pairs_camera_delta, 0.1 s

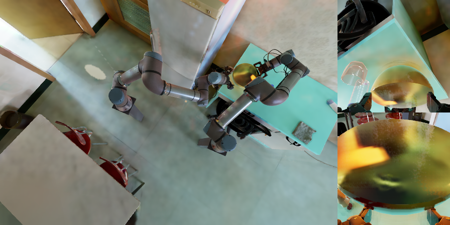R 760 -344 1425, -66 38 65, -34 -92 19, 87. L 498 -257 1258, 66 -9 74, -34 -92 19, 88. Camera 1366, 0 -20 -98

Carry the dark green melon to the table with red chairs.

R: position x=-3 y=-1 z=+0 rotation rx=-0.2 ry=-0.2 rz=+0.0 grip=+1 | L: position x=+39 y=-10 z=+89 rotation rx=+0.0 ry=+0.1 rz=-0.1
